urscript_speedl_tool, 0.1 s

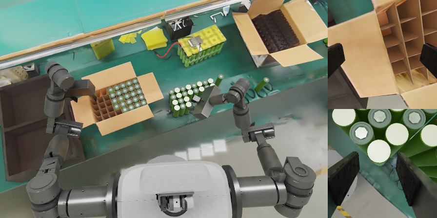R 152 1077 411, -42 88 23, 47 0 88, 44. L -413 1015 421, 4 100 1, 100 -4 5, 94. Camera 1234, 0 94 34, 100 0 0

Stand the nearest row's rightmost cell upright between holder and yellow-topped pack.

speedl(in_tool([0.004, -0.010, 0.027, 0.00, 0.00, 0.00]), a=5) # right
rq_move(138) # right
speedl(in_tool([0.000, 0.000, 0.000, 0.00, 0.00, 0.00]), a=5) # left
rq_move(0) # left
